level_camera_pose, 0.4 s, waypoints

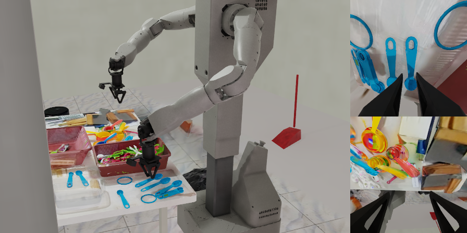R -334 693 2196, 0 100 0, -37 0 93, 89. L -110 849 1559, 6 100 -8, -59 10 80, 30. Base. Head 9 54. Camera 884, 0 34 94, 100 0 0
R416673799500600500463500593089 L473712640506600492441510580030 B500500500 E500500

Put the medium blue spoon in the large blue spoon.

R416673799500600500463499593090 L471714640506600492440510579032
